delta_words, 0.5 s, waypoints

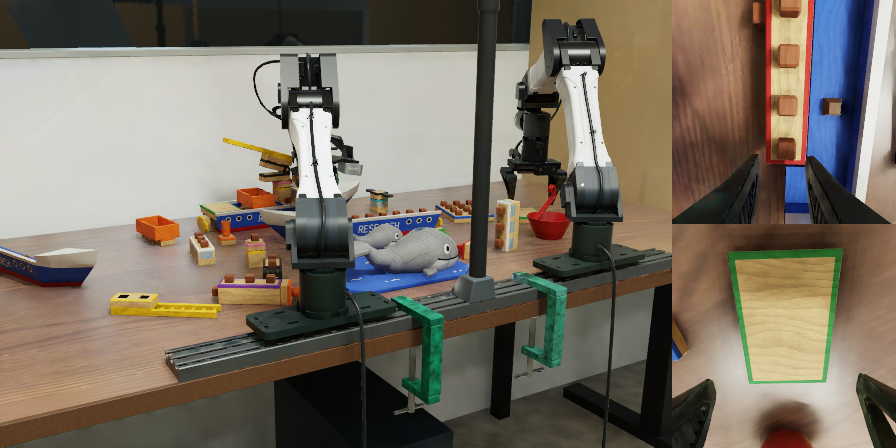R 437 328 1534, 0 100 0, 100 0 4, 87. L -27 314 1398, 24 96 11, 39 1 -92, 30. Camera 379, 0 24 97, 100 0 0

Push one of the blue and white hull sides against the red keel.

R right 0 close 1 L right 5 down 15 near 3 tipnear 1 cw 1 close 3
